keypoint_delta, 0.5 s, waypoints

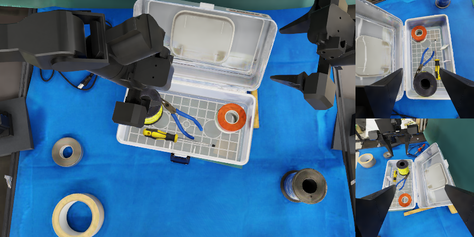R 183 504 227, -73 66 18, 24 -1 97, 86. L -37 602 200, 50 87 0, -22 12 -97, 62. Camera 812, 0 98 22, 100 0 0

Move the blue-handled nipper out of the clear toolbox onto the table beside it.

R518499496500500500500500500 L597613480377524519439535474
